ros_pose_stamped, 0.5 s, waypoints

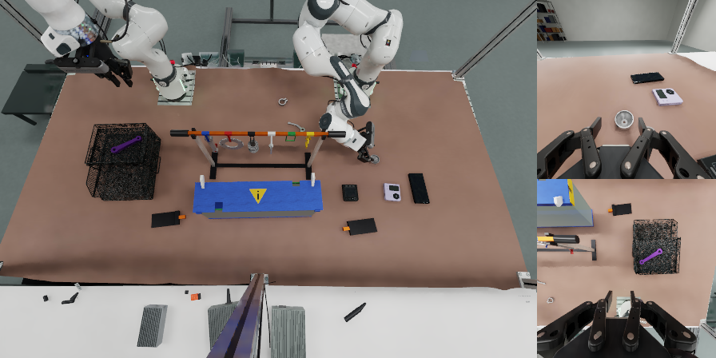R 322 -480 438, -1 0 -100, -1 -100 0, 40. L 403 543 68, 14 80 -58, 98 -18 -1, 75. Camera 868 27 1050, -31 0 -95, -1 100 0
right_pose: {position: {x: 0.3218, y: -0.4799, z: 0.4376}, orientation: {x: 1.000, y: -0.003, z: -0.003, w: 0.001}}
right_gripper: {position: 0.0400}
left_pose: {position: {x: 0.4027, y: 0.5432, z: 0.0681}, orientation: {x: -0.682, y: -0.569, z: -0.350, w: 0.298}}
left_gripper: {position: 0.0752}

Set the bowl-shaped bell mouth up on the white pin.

right_pose: {position: {x: 0.3218, y: -0.4797, z: 0.4376}, orientation: {x: 1.000, y: -0.002, z: -0.003, w: 0.001}}
right_gripper: {position: 0.0401}
left_pose: {position: {x: 0.4137, y: 0.5606, z: 0.0380}, orientation: {x: -0.680, y: -0.567, z: -0.358, w: 0.297}}
left_gripper: {position: 0.0760}
